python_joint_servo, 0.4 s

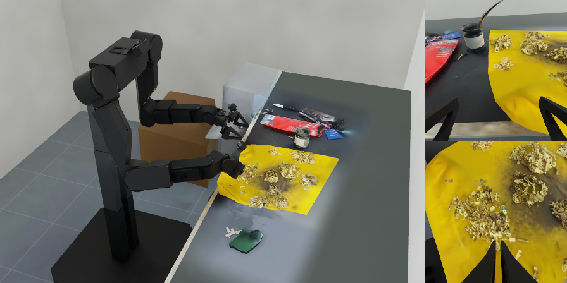R joints -32 12 24 -73 -31 42 57, 513 -42 53, 33 62 -71, 88 -48 -1, 6. L joints -4 -6 1 106 5 0 -31, 445 228 67, 94 -1 -34, -2 -100 -2, 99. Camera 899 -1475 1213, -27 78 -56, 94 33 0
right.servo_j([-0.558, 0.208, 0.419, -1.275, -0.542, 0.737, 1.002])
right.gripper.move(0.006)
left.servo_j([-0.075, -0.103, 0.014, 1.847, 0.082, 0.002, -0.549])
left.gripper.move(0.099)

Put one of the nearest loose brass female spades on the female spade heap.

right.servo_j([-0.667, 0.263, 0.384, -1.100, -0.537, 0.778, 0.935])
right.gripper.move(0.001)
left.gripper.move(0.100)
